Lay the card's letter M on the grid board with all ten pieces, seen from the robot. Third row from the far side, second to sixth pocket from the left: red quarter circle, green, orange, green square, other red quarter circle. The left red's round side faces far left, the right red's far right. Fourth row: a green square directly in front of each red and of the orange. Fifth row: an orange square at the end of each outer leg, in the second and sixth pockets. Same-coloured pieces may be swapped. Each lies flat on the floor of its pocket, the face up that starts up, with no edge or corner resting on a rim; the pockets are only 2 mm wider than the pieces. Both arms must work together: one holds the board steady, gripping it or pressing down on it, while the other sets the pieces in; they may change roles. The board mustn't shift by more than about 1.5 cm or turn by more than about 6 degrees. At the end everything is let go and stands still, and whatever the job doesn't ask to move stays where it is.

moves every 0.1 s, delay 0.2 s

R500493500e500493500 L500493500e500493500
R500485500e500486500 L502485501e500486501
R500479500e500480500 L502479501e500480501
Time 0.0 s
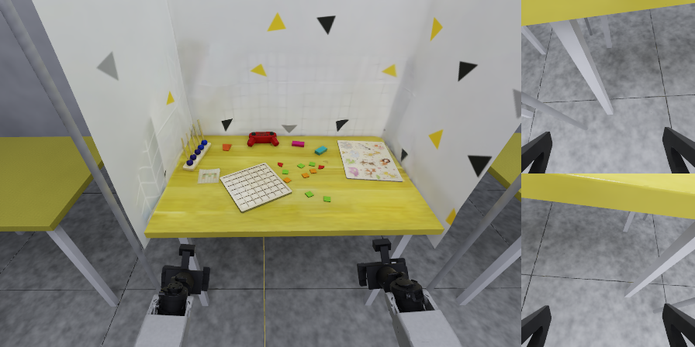C539 R588685363506562578599486503089e581653212 L441690360490565576599514500089e452654210 E500540

R500477500e500478500 L501477501e500478501
R499476500e500477500 L501477501e499477500
R499476500e500477500 L501476501e499477501
R500476500e499477500 L501476500e500477500
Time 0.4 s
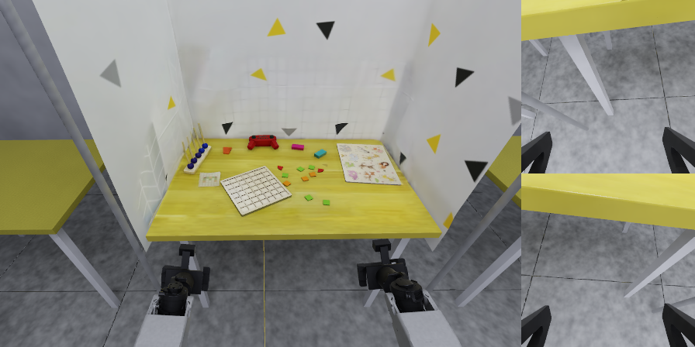C540 R588686359507562578599486503089e581655208 L442690357491565576599514500089e452655207 E500540

R500477500e500477500 L501477500e500477500
R500477500e500477500 L501477500e500477500
R500476500e500477500 L500477501e500477501
R500477500e500477500 L501476501e500477501
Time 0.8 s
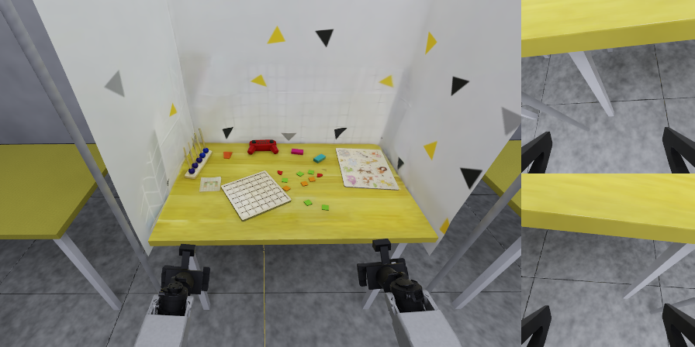C539 R584685363506562578599486503089e578653212 L438689360490565576599514501089e449654210 E500540

R500477500e500477500 L501476501e500477500
R500477500e500477500 L501477500e500477500
R500477500e500477500 L501477500e500477500
R500476500e500477500 L501477500e500477500
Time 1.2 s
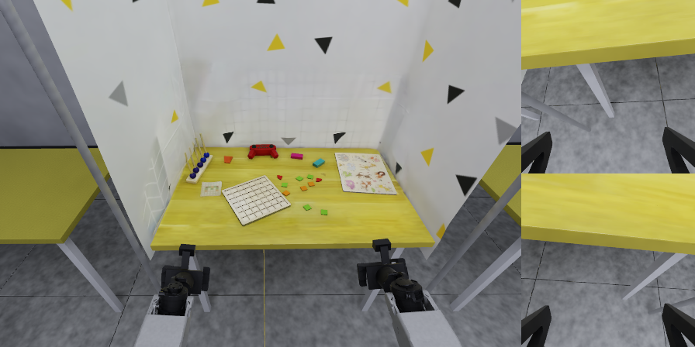C539 R586681362507562578599486502089e578650211 L440685360491565576599514500089e450650210 E500540

R500477500e500477500 L501476501e500477500
R500477500e500477500 L500476501e500477500
R500477500e500477500 L501477500e500477500
R500477500e500477500 L500477500e500477500
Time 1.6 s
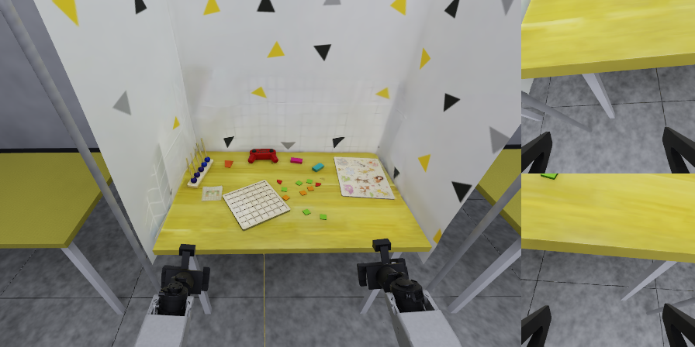C540 R588687364507562578599486502089e580656213 L441691362491565576599514500089e451656212 E500540

R500477500e500477500 L500477500e500477500
R499477500e500477500 L500477500e500477500
R500477500e500477500 L500477500e500477500
R500477500e499477500 L500477500e499477500
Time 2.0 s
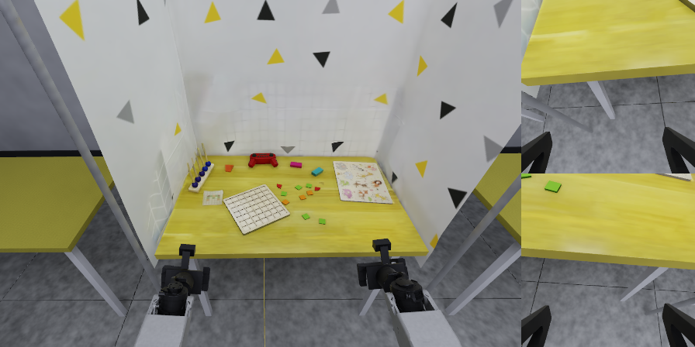C539 R589682364507562578599486502089e581650213 L443686362491565576599514500089e453651212 E500540

R500477500e500477500 L500477500e499477500
R500477500e500477500 L500477500e500477500
R500477500e500477500 L500477500e500477500
R500477500e500477500 L500477500e500477500
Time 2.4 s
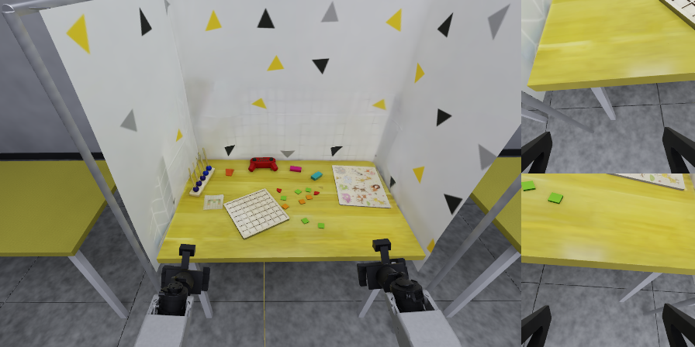C540 R587686363506562578599486503089e580655212 L441690361490565576599514500089e452655211 E500540

R500477500e500477500 L500477500e500477500
R500477500e500477500 L501477500e500477500
R500480500e500480500 L500480500e500480500
R500487500e500487500 L500487500e500487500
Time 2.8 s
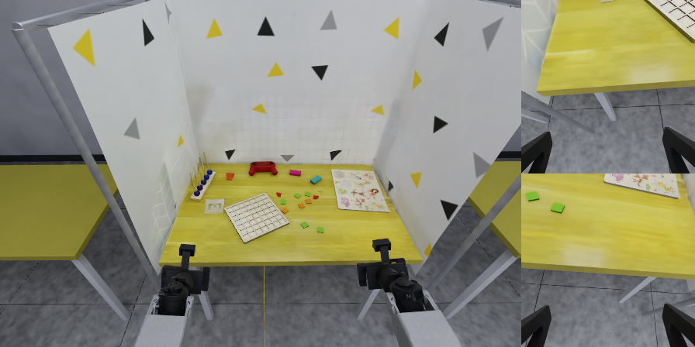C539 R589682365506562578599486504089e583652214 L443686362490565576599514501089e454652212 E500540

R500493500e500493500 L500494500e500493500
R500497500e500497500 L500497500e500497500
R500498500e500498500 L500498500e500498500
Re500498500 L500498500e500498500
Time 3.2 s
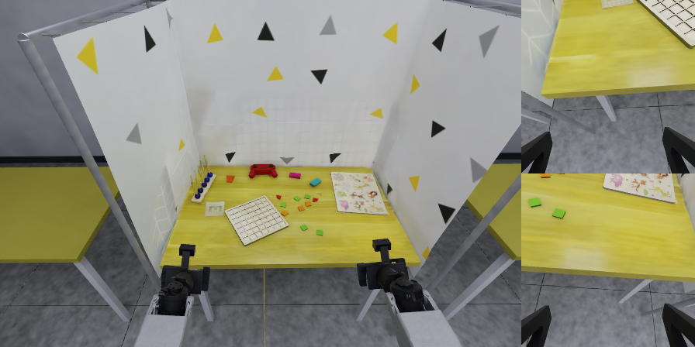C540 R586687364507562578599486502089e578656213 L440691363491565576599514500089e449656213 E500540

hold
R500498500
hold
R500498500
R500498500
R500498500
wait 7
R497498497498497499500 L505499495500501500460
R494499494496494497500 L509499491500502499460
R492500489494489495500 L516501483500504499460
R491500486493486493500 L522502478500506498460
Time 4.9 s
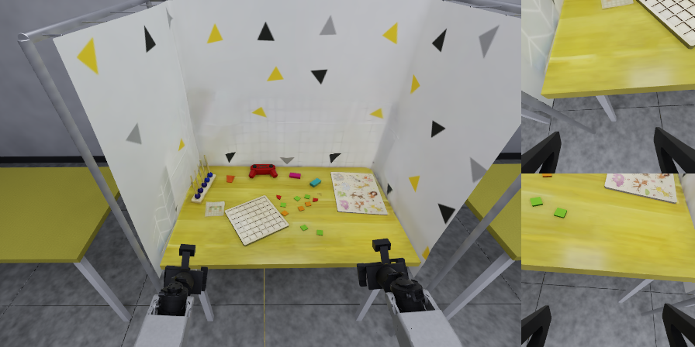C540 R584687363505564577599485506089e581655213 L440691362492565576599514499054e449656211 E500540

R493500484492485492500 L525503474500507498461
R493500484491485491500 L523503473499506499477
R492499484491484491500 L523502473499506499500
R492499485491484491500 L525502473500507498500
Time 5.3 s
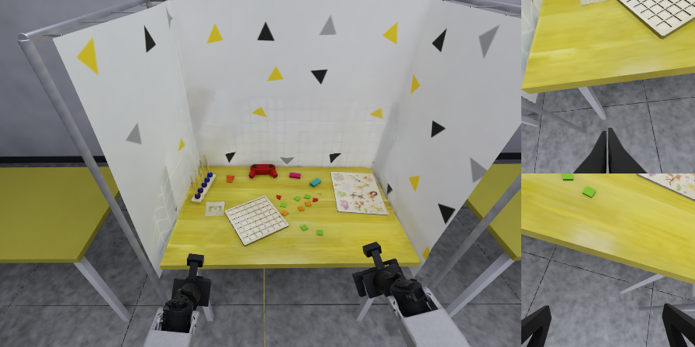C540 R578688357495572569593479529089e595652212 L450692353499565576599512491000e449655203 E500540

R494498485491484491500 L524502473500507498500
R494495488492484491500 L522503472500506499500
R493495488493484491500 L523502473500506499500
R494496488492484491500 L525502473500506498500
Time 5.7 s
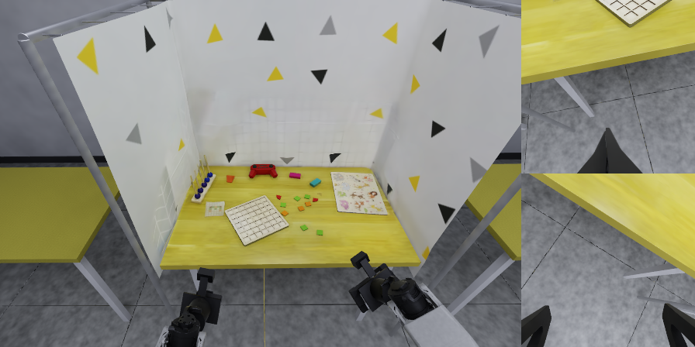C540 R572691348487582555581477553089e610647215 L460693343508564576598509482000e448654193 E500540

R493496487492484491500 L524502473499507498500
R493496489492485491500 L523502473499507499500
R485497487492485493500 L523501473500507499500
R481500484491484494500e519485521 L523502473500506499500
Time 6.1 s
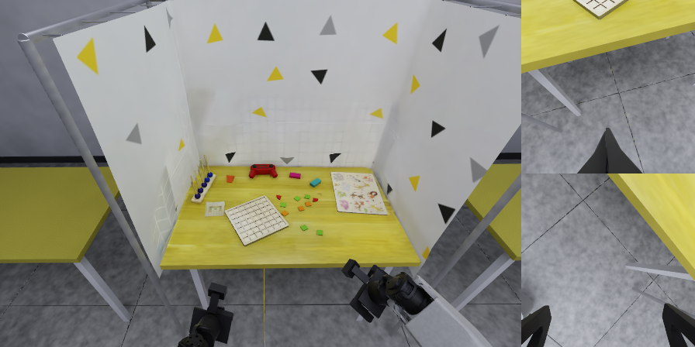C540 R570690342488590542563475573089e620641221 L470694333517564575596506473000e447652185 E500540

R489497487492484493500 L524503472500506498500
R498493493493485491500 L524502473500506498500
R496493493493484491500 L523502473500507499500
R492495492493484492500e510486526 L523501473500507499500
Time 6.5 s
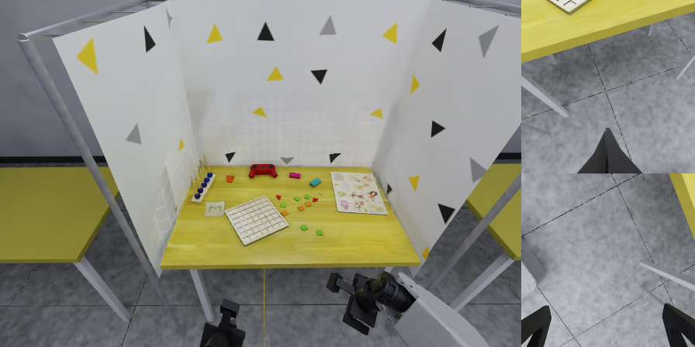C540 R561692333486596525542483589089e624638228 L480695323525563574594504466000e445649177 E500540

R493495493493485492500e503491522 L522501474500506499500
R491495493494486494500 L520502476499505499500
R491499492495490496500 L515501483499504499500
R496496498497493496500 L511499487500504499500
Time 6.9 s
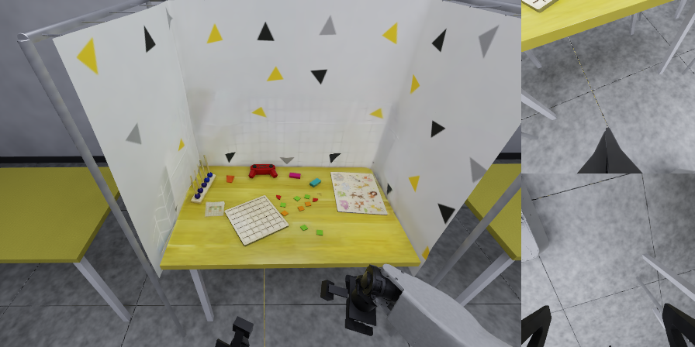C540 R556692328492599511520491598089e628633237 L490697313532563571591502458000e444646171 E500540

R499496499497493496500e494501506 L510499488501504499500
R498496499497493496500e492503504 L509499489500503500500
R496498499498495498500 L508500490
R492501493497495499500 L507499492500502500500
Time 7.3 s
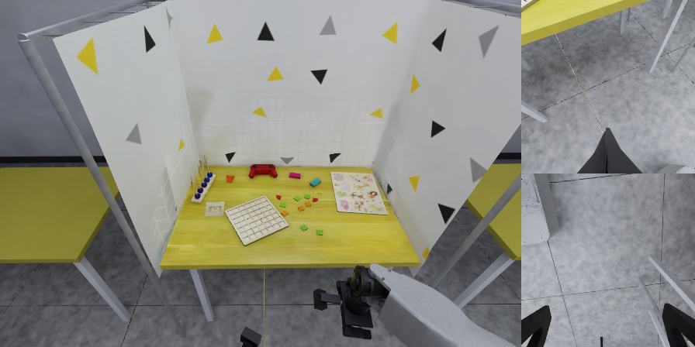C540 R556691328497600507510494599089e628632241 L494697309536562570589501454000e443645168 E500540

R496499496498496498500 L505498494
R498498499499497498500 L505499494500502500500
R498497501499497498500e495501503 L506499494
R498498500498497498500e495501503 L505499494500502499500
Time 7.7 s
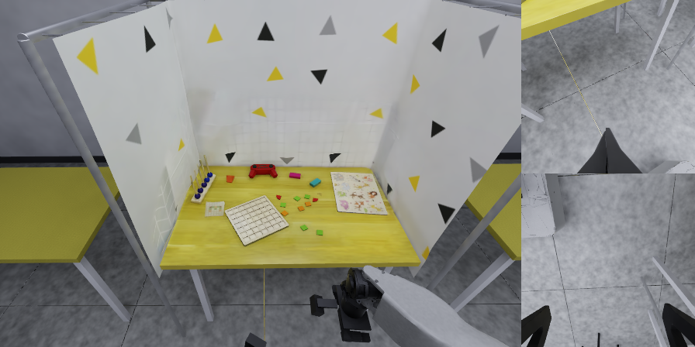C540 R553693323499600501504499600089e626633242 L496697306537562569588501452000e442644167 E500540

R496499499 L503498495
R499498501 L502498497
R500498501 L501498498
R501498501 L501498499
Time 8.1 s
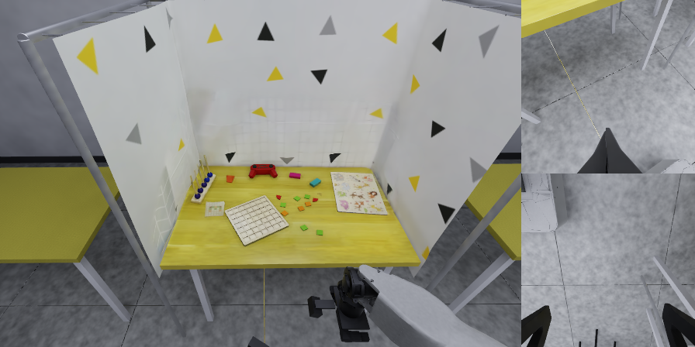C540 R553693323500600499501501600089e625633243 L498698305539562568587500451000e442644166 E500540

R500498501 L500498500
L500498499
L500498499
L500498500
hold
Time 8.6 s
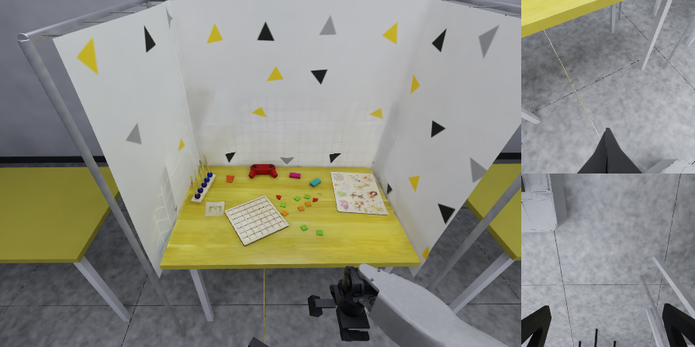C540 R553692323500600499501501600089e625633244 L498698305539562568587500451000e442644166 E500540

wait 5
B505498502
B509497504
B514495506
B517494507
B519493507
B519493507
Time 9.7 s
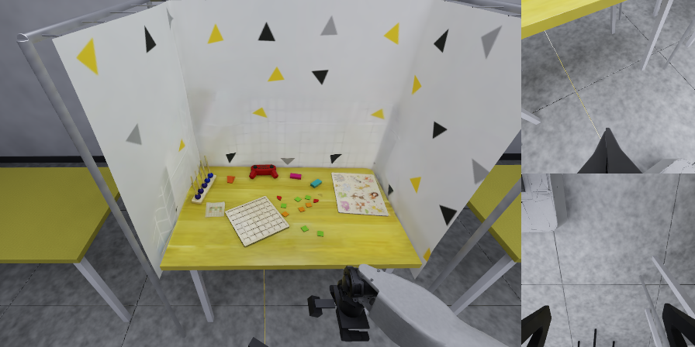C540 R553692324500600499501501600089e625633245 L498698305539562568587500451000e442644167 E500540

L500498500 B519493507
B519493507
B519493507
B519494508
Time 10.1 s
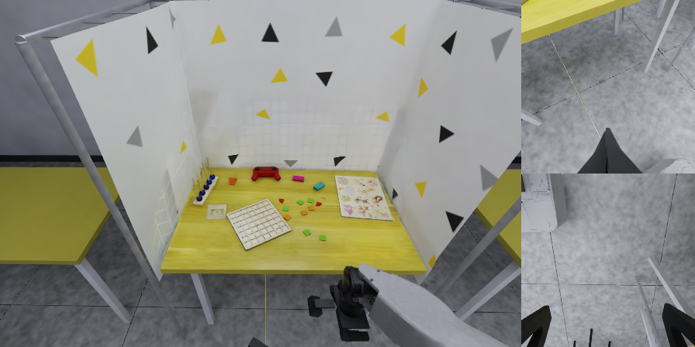C540 R552696324500600499501501600089e624637245 L497701305539562568587500451000e441647167 E500540

B519494508
B519494508
B519493507
B519493507
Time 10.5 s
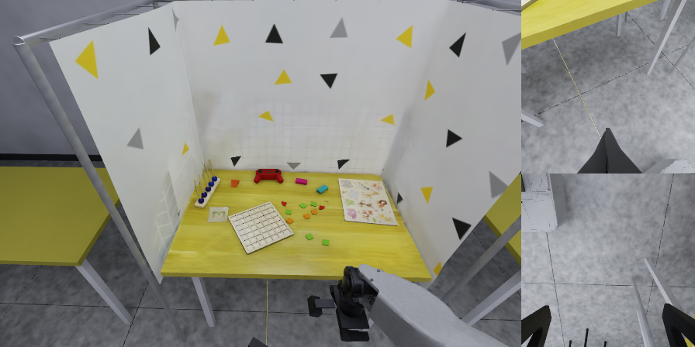C540 R555690322500600499500501600089e628631243 L500695303538562569587500451000e446641164 E500540

B519493507
B519493507
B519493507
B519493508
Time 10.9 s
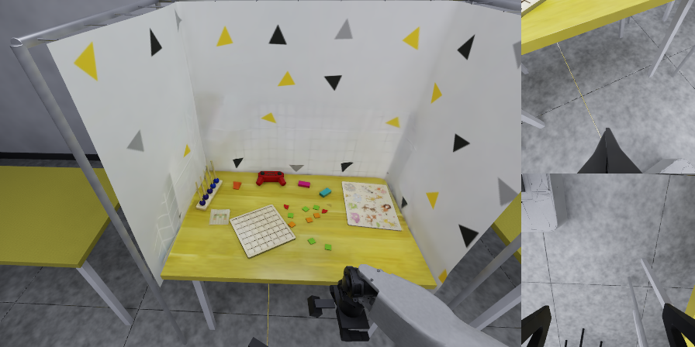C540 R551696321500600499501501600089e624637242 L497702302538562568587500451000e441648164 E500540

B519493508
B518493508
B518493507
B518493507
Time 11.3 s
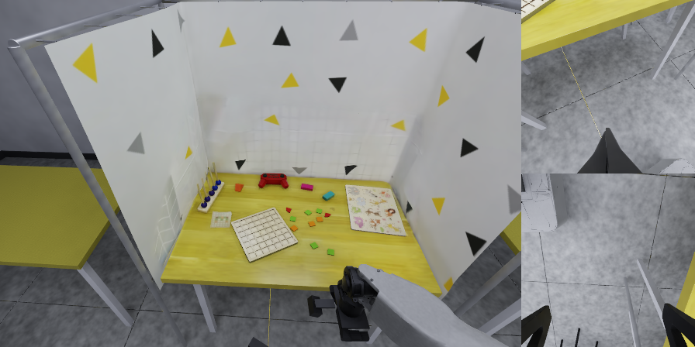C540 R551693323500600499501501600089e623634243 L496699304539562568587500450000e440645166 E500540

B519494507
B519494507
B519494507
B519493507
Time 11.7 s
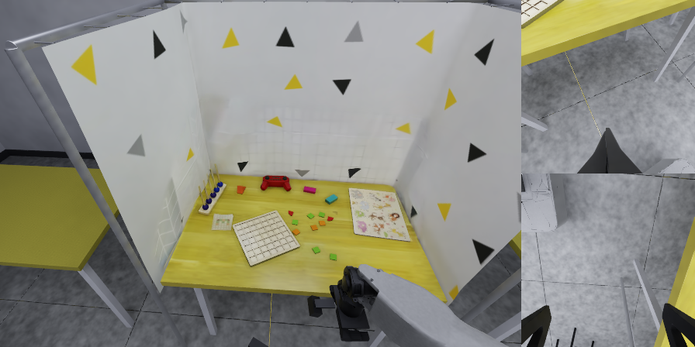C540 R554692321500600499501501600089e627633242 L499698302538562568587500451000e444644164 E500540

B519493507
B519493508
B519493508
B519493508
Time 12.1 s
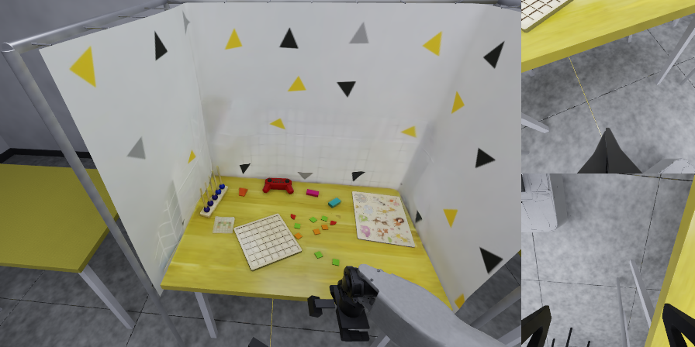C539 R556692320500600499500501600089e629633241 L502697301538562568587500451000e447643162 E500540

B519493507
B519493507
B519493507
B518493507
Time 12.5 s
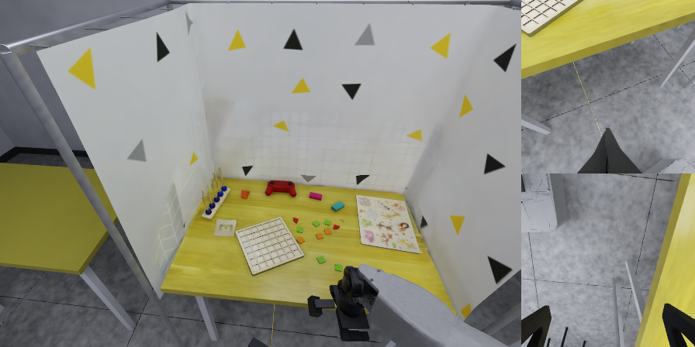C540 R558697321500600499500501600089e631638242 L503702301538562569588500452000e449648162 E500540

B518493507
B518493507
B519493507
B519493508
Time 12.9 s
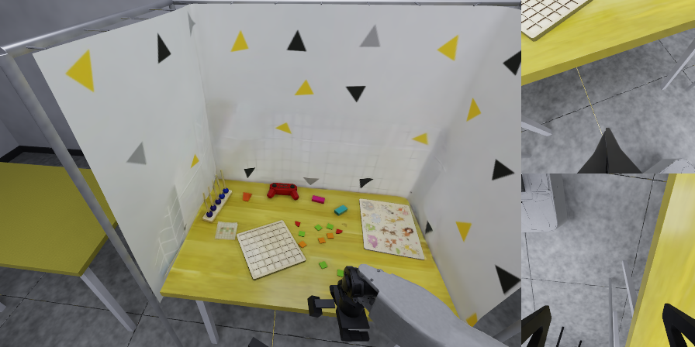C539 R555692322500600499501501600089e628633243 L500697303538562568587500451000e445643164 E500540

B519493508
B519493508
B519493507
B519494507
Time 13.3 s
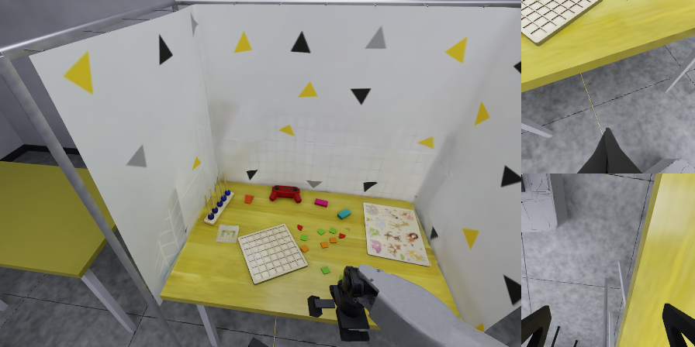C540 R554693321500600499501501600089e627634242 L499699302539562568587500451000e444645164 E500540

B519494507
B519494507
B519493507
B519493508
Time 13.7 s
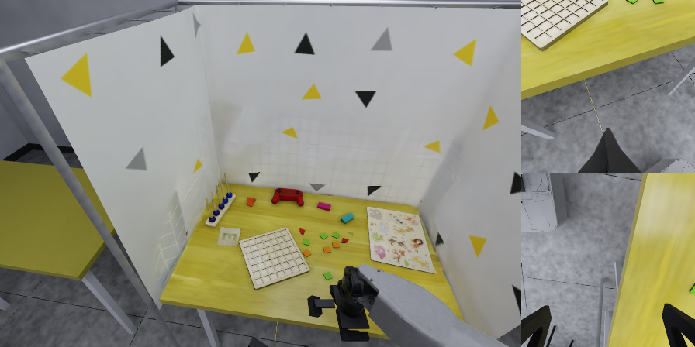C540 R557698318500600499502501600089e628639237 L502703300540562568586500449000e444649162 E500540

B518493507
B518493508
B518493507
B519493507
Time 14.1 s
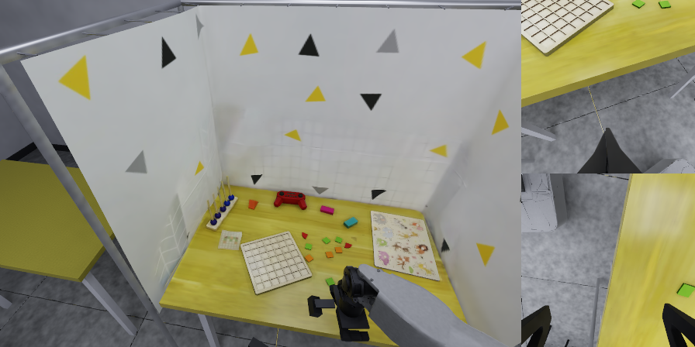C539 R558692325500600499501501600089e631633246 L504698306539562568587500451000e448644168 E500540

B519493507
B519493508
B519493508
B519493507
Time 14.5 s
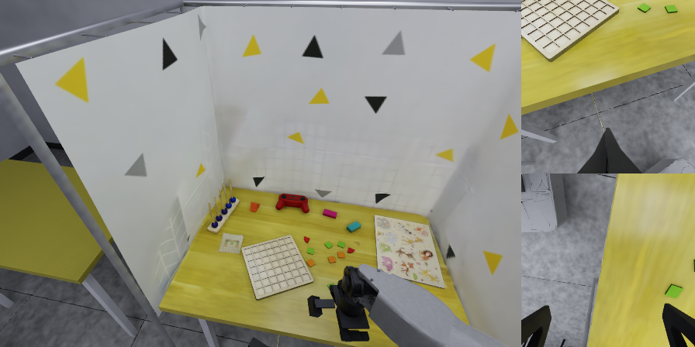C539 R559692328500600499500501600089e632633249 L504697308538562569588500452000e450644169 E500540

B519493507
B519493507
B518493507
B518493507
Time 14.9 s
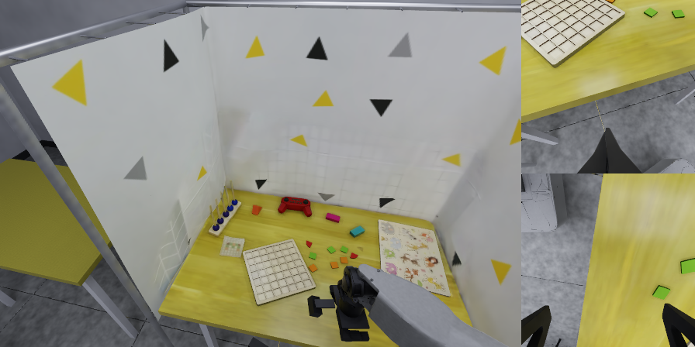C541 R559694323500600499499501600089e633635244 L505699303538562569588500452000e452645163 E500540

B518493508
B519493508
B519493508
B519493507
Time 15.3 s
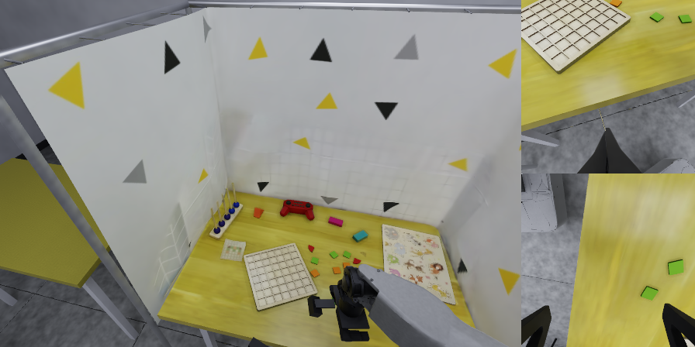C540 R552693322500600499501501600089e625634242 L498698303539562568587500451000e442645165 E500540

B519493507
B519493507
B519493507
B519493507
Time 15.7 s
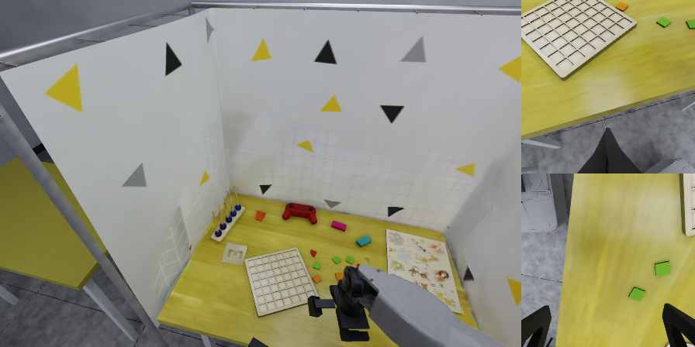C539 R556692324500600499501501600089e629633244 L501697305539562568587500451000e446643166 E500540

B518493507
B518493507
B518493507
B518493508
